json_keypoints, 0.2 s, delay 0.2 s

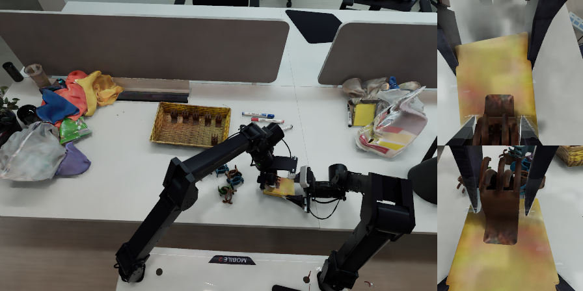R 286 -181 52, 15 93 -33, 99 -17 -3, 60. L 294 -138 87, -18 -46 -87, -96 27 6, 25. Camera -113 45 896, 56 2 -83, 5 -100 1
{"right": {"points": [268.3, -292.7, 92.3, 246.9, -174.2, 53.5, 325.9, -187.8, 51.5]}, "left": {"points": [315.9, -82.6, 191.1, 272.5, -131.9, 88.1, 316.2, -144.0, 85.6]}}

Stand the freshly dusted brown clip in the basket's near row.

{"right": {"points": [268.6, -292.6, 92.4, 266.4, -177.4, 53.1, 306.8, -184.3, 52.0]}, "left": {"points": [316.0, -82.6, 194.4, 276.3, -133.8, 91.6, 312.9, -143.9, 89.5]}}
